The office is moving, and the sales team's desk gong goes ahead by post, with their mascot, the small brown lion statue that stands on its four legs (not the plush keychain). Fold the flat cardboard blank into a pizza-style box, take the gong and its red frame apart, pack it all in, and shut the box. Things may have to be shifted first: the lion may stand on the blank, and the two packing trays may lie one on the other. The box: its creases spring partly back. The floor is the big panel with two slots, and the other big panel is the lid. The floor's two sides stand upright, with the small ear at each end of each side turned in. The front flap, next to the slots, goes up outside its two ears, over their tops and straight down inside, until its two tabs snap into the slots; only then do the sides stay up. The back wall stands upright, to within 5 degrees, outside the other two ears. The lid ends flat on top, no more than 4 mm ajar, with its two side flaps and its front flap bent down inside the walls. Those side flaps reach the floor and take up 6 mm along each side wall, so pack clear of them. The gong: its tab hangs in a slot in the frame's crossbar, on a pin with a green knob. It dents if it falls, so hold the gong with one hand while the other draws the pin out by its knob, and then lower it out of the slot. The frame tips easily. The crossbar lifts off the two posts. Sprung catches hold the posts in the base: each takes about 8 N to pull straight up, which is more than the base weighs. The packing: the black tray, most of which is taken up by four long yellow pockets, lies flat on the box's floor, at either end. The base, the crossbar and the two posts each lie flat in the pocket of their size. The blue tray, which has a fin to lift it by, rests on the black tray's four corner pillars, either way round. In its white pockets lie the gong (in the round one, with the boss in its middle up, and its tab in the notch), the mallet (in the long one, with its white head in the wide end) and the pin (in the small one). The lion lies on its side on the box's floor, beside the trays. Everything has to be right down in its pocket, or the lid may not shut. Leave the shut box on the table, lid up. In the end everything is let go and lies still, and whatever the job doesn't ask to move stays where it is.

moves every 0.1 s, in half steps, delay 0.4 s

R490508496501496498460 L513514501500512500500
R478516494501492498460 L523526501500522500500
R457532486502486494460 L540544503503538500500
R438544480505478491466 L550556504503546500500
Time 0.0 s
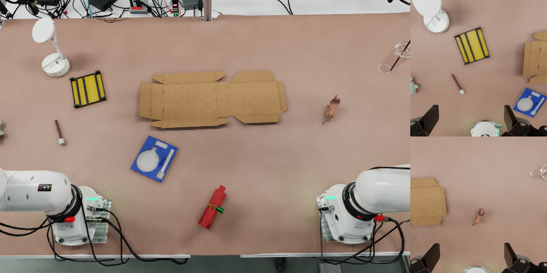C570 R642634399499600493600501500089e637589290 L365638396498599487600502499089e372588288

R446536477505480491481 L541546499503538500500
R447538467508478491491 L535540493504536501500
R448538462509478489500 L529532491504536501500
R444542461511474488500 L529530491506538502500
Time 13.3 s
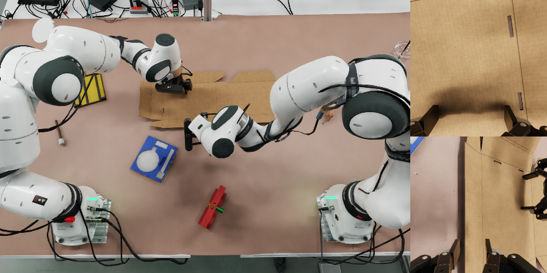C570 R492750356476579556498442581039e591617316 L464763404500600499401500514090e400624336

R487514497 L496512499
R491510498 L496512499
R495506506 L496512499
R500502516 L496512499
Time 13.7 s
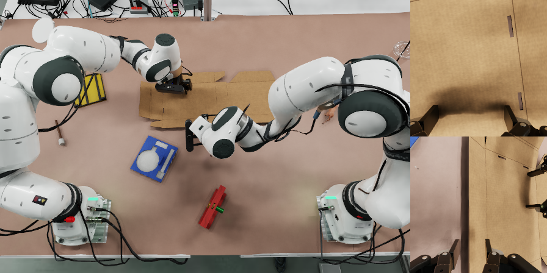C570 R492753355476580555497442582039e590618317 L464763404500600499401500514090e400624336

R503498521 L496512499
R503496524 L496512499
R503496524 L496512499
R502498523 L496512499
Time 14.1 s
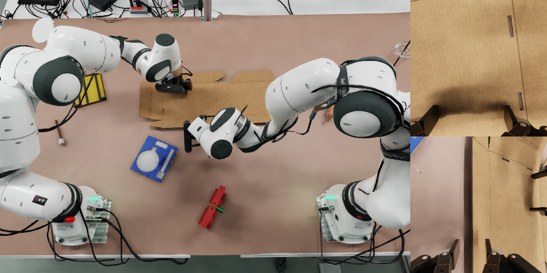C570 R491755355476580555497443582039e588620317 L464763404500600499401500514090e400624336

R502498523 L496512499
R503496521 L496512499
R504496517 L496512499
R504496517 L496512499
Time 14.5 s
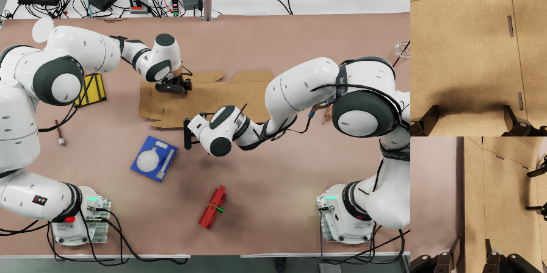C570 R491755359476579556499442581039e588621318 L464763404500600499401500514090e400624336

R504494522 L497512497
R504494522 L497512497
R506494521 L497512497
R505494518 L497512495
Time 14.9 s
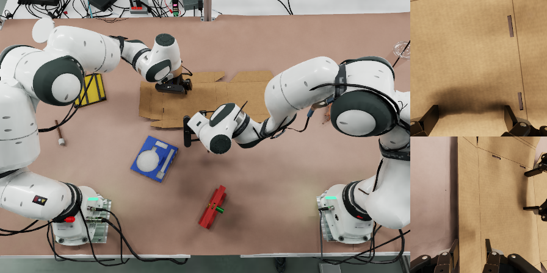C570 R490755361476579556499442581040e588621318 L464763404500600500401500514090e400624336

R505494515 L497512495
R507494514 L498512493
R505494512 L498512493
R503494508 L498512493
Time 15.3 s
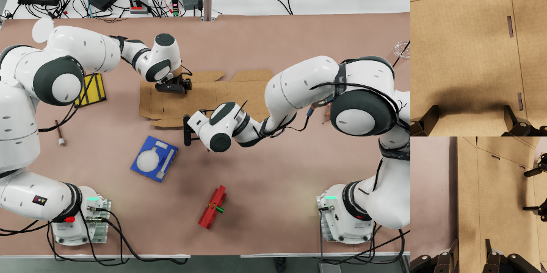C570 R490755362476579556499442582040e588622319 L464763404500600500401500514090e400624336

R502496501 L497512492
R500496497 L497512492
R500498494 L498512490
R501498493 L498512490
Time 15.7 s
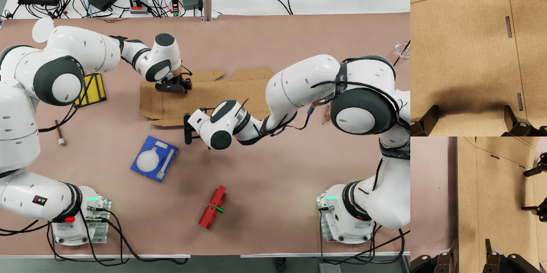C570 R491754364476579556497442581040e589622320 L464763405500600500401500514090e400625336

R501500493 L498512490
R502500494 L498512490
R504502495 L498512490
R505502497 L498512490
